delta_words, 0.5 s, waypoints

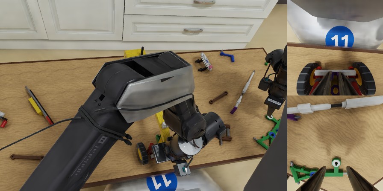R 543 653 436, 21 96 -17, 67 -1 74, 44. L 141 641 252, -7 97 25, -96 0 -28, 16. Camera 992, 10 81 57, 99 -12 0

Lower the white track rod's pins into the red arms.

R right 0 open 1 L left 1 down 1 near 1 tipaway 0 open 13
